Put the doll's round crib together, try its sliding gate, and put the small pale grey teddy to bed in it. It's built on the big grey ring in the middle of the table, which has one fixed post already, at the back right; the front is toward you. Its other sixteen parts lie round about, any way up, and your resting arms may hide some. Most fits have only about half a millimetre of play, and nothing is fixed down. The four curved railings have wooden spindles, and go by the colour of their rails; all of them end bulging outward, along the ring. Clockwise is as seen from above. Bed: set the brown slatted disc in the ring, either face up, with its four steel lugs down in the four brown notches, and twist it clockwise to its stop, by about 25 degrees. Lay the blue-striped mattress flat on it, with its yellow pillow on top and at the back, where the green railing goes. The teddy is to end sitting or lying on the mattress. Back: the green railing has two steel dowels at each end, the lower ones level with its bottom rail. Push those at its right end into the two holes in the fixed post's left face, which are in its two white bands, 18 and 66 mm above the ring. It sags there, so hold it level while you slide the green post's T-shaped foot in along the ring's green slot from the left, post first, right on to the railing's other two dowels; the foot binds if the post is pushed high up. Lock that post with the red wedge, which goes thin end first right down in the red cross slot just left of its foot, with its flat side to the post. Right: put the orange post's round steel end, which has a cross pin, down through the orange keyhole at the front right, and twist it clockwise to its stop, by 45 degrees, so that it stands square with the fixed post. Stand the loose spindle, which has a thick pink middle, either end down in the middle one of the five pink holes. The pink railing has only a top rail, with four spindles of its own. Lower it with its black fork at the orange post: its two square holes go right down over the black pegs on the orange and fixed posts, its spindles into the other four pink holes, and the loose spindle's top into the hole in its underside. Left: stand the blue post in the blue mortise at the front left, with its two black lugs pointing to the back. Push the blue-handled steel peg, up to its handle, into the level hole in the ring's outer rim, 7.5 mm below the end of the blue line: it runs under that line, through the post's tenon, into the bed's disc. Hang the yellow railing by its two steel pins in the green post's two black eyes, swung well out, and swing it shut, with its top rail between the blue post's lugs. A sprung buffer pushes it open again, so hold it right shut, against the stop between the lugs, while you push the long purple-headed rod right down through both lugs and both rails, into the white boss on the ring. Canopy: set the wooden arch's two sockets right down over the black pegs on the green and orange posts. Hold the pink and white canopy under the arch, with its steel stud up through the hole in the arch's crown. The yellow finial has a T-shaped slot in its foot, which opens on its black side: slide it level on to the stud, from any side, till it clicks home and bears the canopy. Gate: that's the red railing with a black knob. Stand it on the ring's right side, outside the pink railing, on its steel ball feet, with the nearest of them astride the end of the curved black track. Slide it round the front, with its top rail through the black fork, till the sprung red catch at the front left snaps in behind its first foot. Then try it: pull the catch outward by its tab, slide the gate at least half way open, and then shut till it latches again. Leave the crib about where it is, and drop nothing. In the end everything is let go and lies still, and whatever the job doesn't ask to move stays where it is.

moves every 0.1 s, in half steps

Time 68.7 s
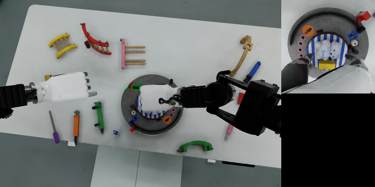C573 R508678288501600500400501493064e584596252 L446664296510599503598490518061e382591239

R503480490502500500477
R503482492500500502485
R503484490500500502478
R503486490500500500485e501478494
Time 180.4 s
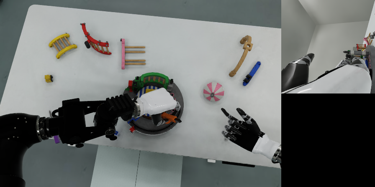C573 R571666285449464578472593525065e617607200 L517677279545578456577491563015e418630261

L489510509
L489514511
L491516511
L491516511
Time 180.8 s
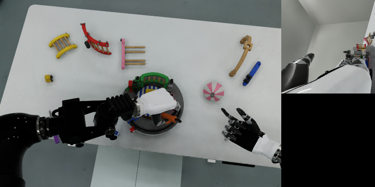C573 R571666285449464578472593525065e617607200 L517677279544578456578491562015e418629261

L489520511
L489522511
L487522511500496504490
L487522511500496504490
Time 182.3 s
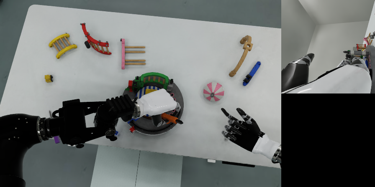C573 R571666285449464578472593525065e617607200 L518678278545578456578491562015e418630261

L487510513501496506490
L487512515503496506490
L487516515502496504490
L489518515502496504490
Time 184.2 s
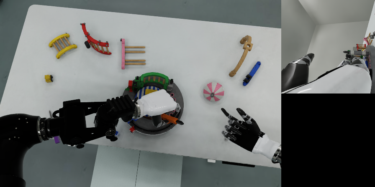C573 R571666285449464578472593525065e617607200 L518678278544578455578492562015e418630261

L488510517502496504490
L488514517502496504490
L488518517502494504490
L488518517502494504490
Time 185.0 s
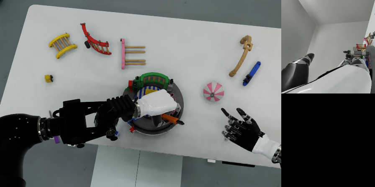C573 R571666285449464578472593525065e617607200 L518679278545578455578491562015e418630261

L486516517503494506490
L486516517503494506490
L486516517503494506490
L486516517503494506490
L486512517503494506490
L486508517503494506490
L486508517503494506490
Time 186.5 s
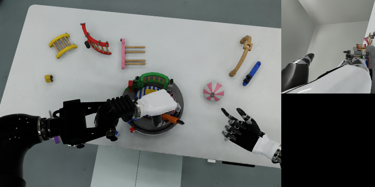C573 R571666285449464578472593525065e617607200 L518679278545578456578491562015e418630261

L485516515500496504490
L485516515503494506490
L485516515503494506490
L485516515503494506490
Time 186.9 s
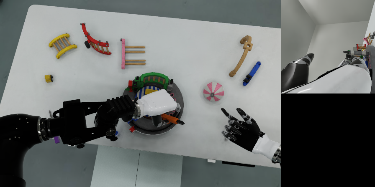C573 R571666285449464578472593525065e617607200 L518679278545578456578491562015e418630261

L485514515501494506490
L488512517501494506490
L488508519501494506490
L490508519503496506490
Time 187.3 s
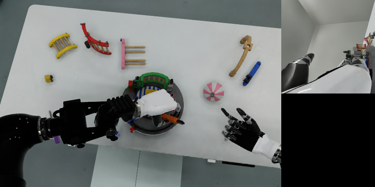C573 R571666285449464578472593525065e617607200 L518679278545578455578491562015e418630261

L490506519502496504490
L490510519502496504490
L490514519502494504490
L490516519502494504490
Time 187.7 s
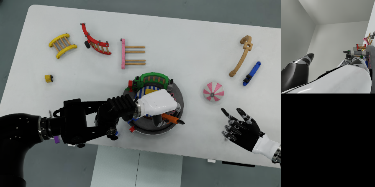C573 R571666285449464578472593525065e617607200 L518679278544578455578491562015e419630261

L488516519502494504490
L488516517502494504490
L488514517503494506490
L486514517503496506490
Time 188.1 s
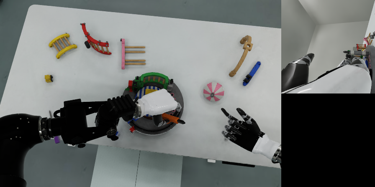C573 R571666285449464578472593525065e617607200 L518679279545577455578491562015e419630261

L486514517503496506490
L486514517501494506490
L486514517501494506490
L486514517503494506490
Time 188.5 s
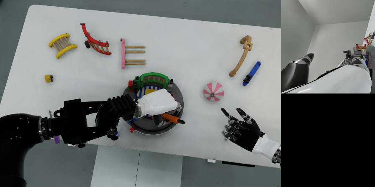C573 R571666285449464578472593525065e617607200 L518679279545577455578491562015e419630261

L491508511503496506490
L495500507503496506490
L498490500502496504490
L504478498
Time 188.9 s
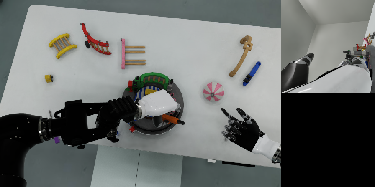C573 R571666285449464578472593525065e617607200 L518678278543579457577493564015e419630262

L508460495
L511450491
L511448489
L511448489
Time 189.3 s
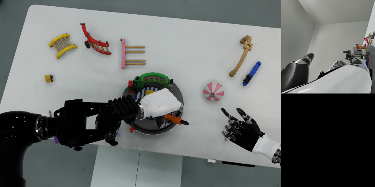C573 R571666285449464578472593525065e617607200 L519670276543579457576493564015e419628263

L507466493
L506486497
L502496500
L502496500
L502496500
L502496500
L502496500
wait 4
L504498498e504496504
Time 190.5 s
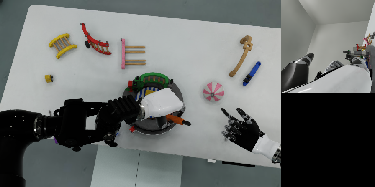C573 R571666285449464578472593525065e617607200 L520667276544579457577492564015e420626264

L509498489498504502490e511486509
L514498481499508506490e520470516
L518494476501510508490e528454523
L518492474501510512490e535438527
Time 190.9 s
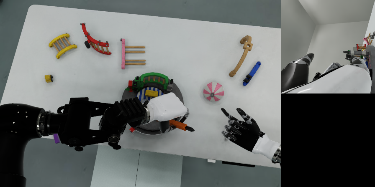C573 R571666285449464578472593525065e617607200 L522667271537580453580498560015e424619267

L514494479504510516490e543424526
L507496489506508520490e549412523
L496498502510502521490e552400515
L488496519514496525490e553392507
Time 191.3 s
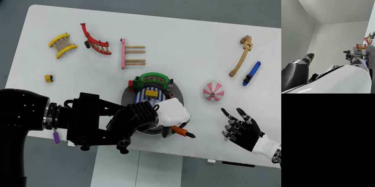C573 R571666285449464578472593525065e617607200 L521669268523585453581510558015e433602270

L478490538517492526490e554388495
L469482557521488526490e553388483
L461472576526482524490e549390471
L458458586530476521490e546396461
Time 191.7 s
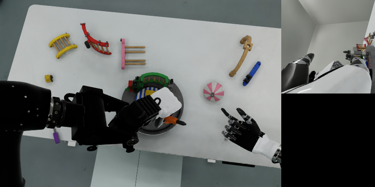C573 R571666285449464578472593525065e617607200 L514668277512592464572517567015e441583268

L459444592532474517490e542406456
L461436592531476513490e536418452
L464432584529476509490e530430453
L469434569525480506490e524444457
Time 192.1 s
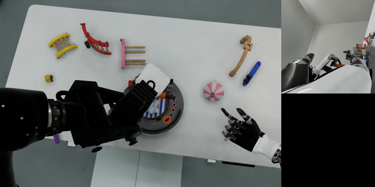C573 R571666285449464578472593525065e617607200 L504656295507599486554508584015e449566259

L477446552520486504490e517460466
L489464531514492501490e510478479
L497484512506496499490e505492491
L500496502
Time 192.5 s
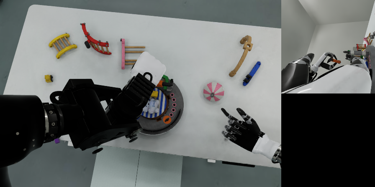C573 R571666285449464578472593525066e617607200 L502651300507600494549502587015e450562255

L500500502
hold
hold
hold
L486504538506494501490e503510506
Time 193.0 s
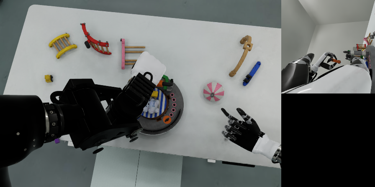C573 R571666285449464578472593525066e617607200 L502651301506600495548501588015e451562255

L454508603516486502490e502526520
L445510616518486502490e500530522
L470510559508492501490e499518514
L497508510
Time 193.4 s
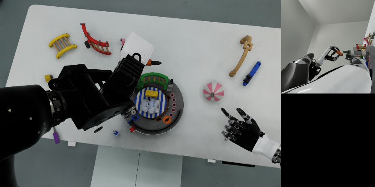C573 R571666285449464578472593525066e617607200 L495652317505600504542494591015e451566258

L502504498
hold
hold
R465472513492506499493
R432444529485512495493
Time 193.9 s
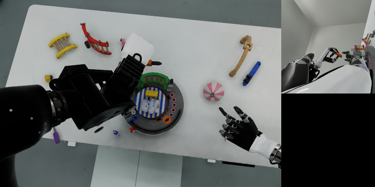C573 R567664287452468582474594521064e617605199 L495652317505600504542494591015e451566258

R415418534485514495489
R415418532485514495492
R411420533485512495489
R411420533485510493492
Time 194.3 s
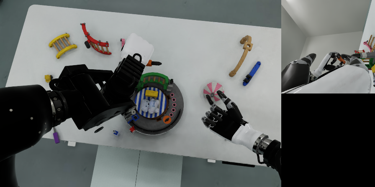C573 R552650294462482591480597511049e616600202 L495652317505600504542494591015e451566258

R405418531485510495488
R403416532487510495492
R399418532487508495489
R397416532487506495492
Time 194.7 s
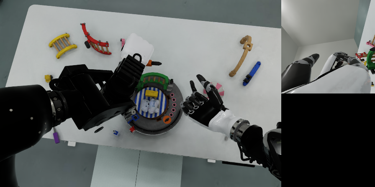C573 R538637300471495596483599500035e614603217 L495652317505600504542494591015e451566258

R432444519e460466584
R469472507e483472528
R498496502
hold
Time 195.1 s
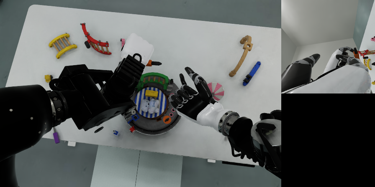C573 R529630302471497596484599499031e609599228 L495652317505600504542494591015e451566258

hold
hold
R494504501e495498509
R474516505494496499500e484492526
R446530507490492497500e467484549
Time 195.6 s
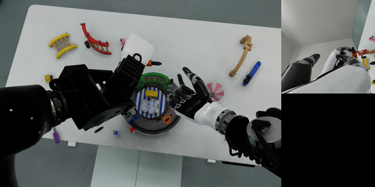C573 R526633303470500595485599495031e606598231 L495652317505600504542494591015e451566258

R427542509487488493500e448472565
R418552508487486487500e431460573
R421558512490488479500e413448573
R433558517495490470500e400438566
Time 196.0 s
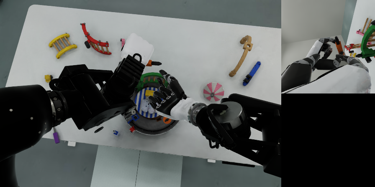C573 R513644306465512593497599486031e593590244 L495652317505600504542494591015e451566258

R452552525503492466500e393434553
R471538533509496465500e395436536
R487524535511498467500e404444522
R495510533511498473500e423458510
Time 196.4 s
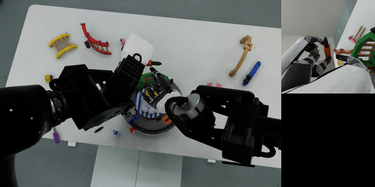C573 R509651312467516593519598490031e575579250 L495652317505600504542494591015e451566258

R496502522510500483500e450474505
R495500509505500493500e478490502
hold
hold
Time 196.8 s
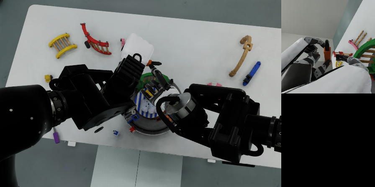C573 R509651314468515594524597493031e569576251 L495652317505600504542494591015e451566258

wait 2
R497502508
R494502517
R494504517e476488498
R495506511e474482497
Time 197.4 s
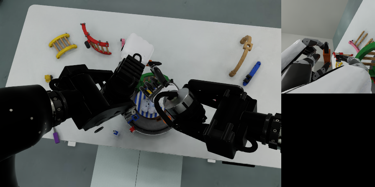C573 R508651317468515594524597493031e567575251 L495652317505600504542494591015e451566258

R495500511
R493502511
R493502511
R497504506
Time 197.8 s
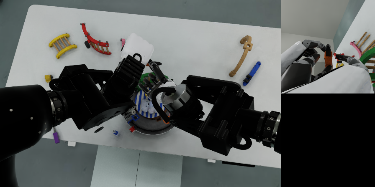C573 R507651319468514594524597494031e565574251 L495652317505600504542494591015e451566258

R498504504
R498504502498498498471
R498504500498498498471
R498502498500500500489
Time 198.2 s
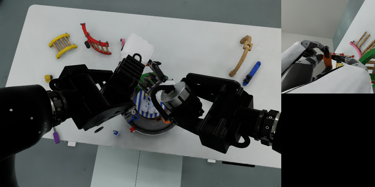C573 R507651320468515593525597493014e564575252 L495652317505600504542494591015e451566258

R500502498500500500489
R500502498500500500489
hold
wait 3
L500500500500500500523
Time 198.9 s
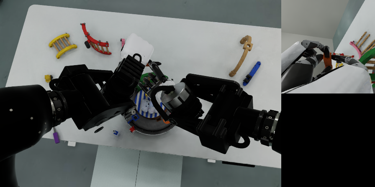C573 R507651320468515593525597493014e564575252 L495652317505600504542494591015e451566258

L500500500500500500523
L500498500500500500516
L500498500500500500505
hold
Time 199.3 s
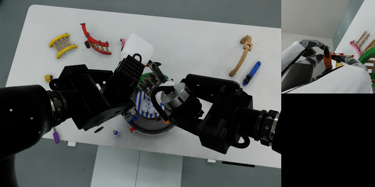C573 R507652320468515593525597493014e564575252 L495652317505600504542494591030e451566258

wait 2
L498484500
L498470500
L481450494503500506500
L462440486503500514500
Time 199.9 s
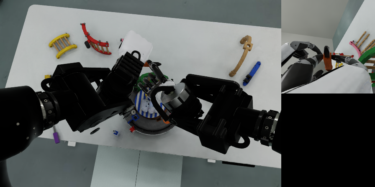C573 R507652320468515593525597493014e564575252 L492646315501600504542496591030e449562255

L473456493505500510500
L492480501e504484483
Le509494493
hold
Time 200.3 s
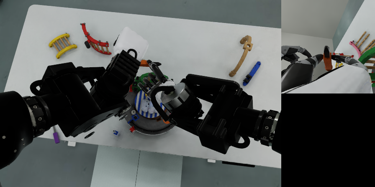C573 R507652320468515593525597493014e564575252 L490642315499600506542495591030e449558252

hold
hold
L477510506500500504500e492502505
L420534520501500508500e469508515
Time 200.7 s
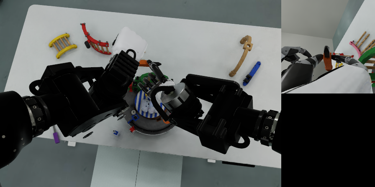C573 R507652320468515593525597493014e564575252 L486643316496600507543495590030e447558253

L359566520497500512500e442514526
L331590496491500515500e427520529
L346592471487502511500e430522523
L396568464486500505500e449516515
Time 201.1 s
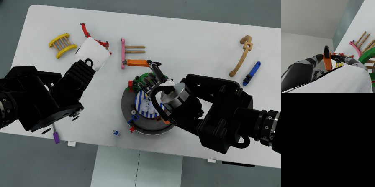C573 R507652320468515593525597493014e564575252 L457658315487599503545503589030e436561257

L458532480492498501500e477508506
L491508495
hold
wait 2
R500500502e502502500
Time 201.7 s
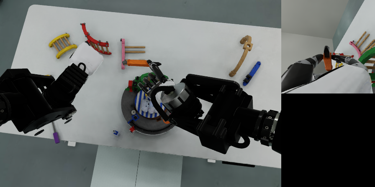C573 R507652320468515593525597493014e564575252 L454661314487599501545505589030e434562258

R501498506504498502490e504506502
R501498512506498501490e508510503
R504498516508498501490e513516505
R504494522514496503490e517522506
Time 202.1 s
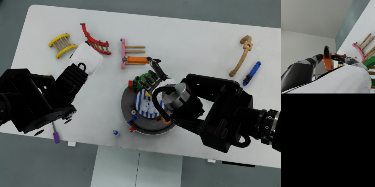C573 R507650323465509593525597500014e566577253 L454661314487599501545505589030e434562258

R505492528517496504490e523526508
R505492528518494504490e525530508
R507488529521494506490e527534507
R509488529523494506490e531538505
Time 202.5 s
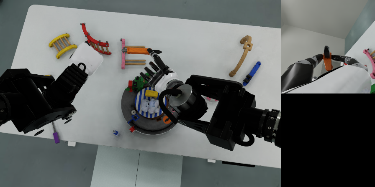C573 R507647329460493592521596517014e570583254 L454661314487599501545505589030e434562258

R511486527525494506490e533542505
R512484525527494507490e534546503
R514482521527494509490e536548500
R515484515527494507490e536550496
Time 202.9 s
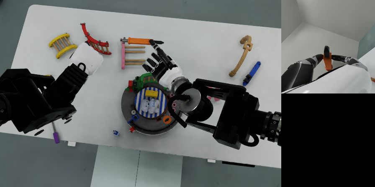C573 R508643334456474586516592535014e576591254 L454661314487599501545505589030e434562258

R517482508529492507490e536550494
R516482502531492507490e535550491
R520484496529492507490e535550489
R519484488529492507490e535550485
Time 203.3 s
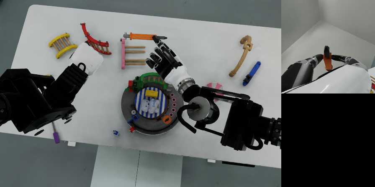C573 R510636334452451573508580559014e584602252 L454661314487599501545505589030e434562258

R521484484529492507490e534550483
R520488476527492505490e532548479
R521492470526492503490e532544477
R519494464524490504490e530542475
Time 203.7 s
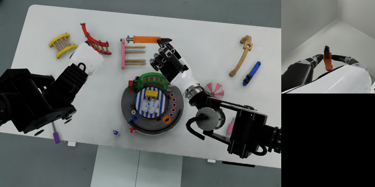C573 R513632329448435556500565576014e590611249 L454661314487599501545505589030e434562258

R516498460522490504490e528540473
R516498458520490504490e526536473
R514502456518490502490e524532474
R514502458518492500490e522528474
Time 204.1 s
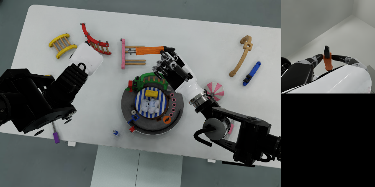C573 R515631320445427540493552585014e594617244 L454661314487599501545505589030e434562258

R512504459514492501490e520524476
R508506463512492501490e516520478
R507506467510492499490e514518481
R507506473508494499490e510514483
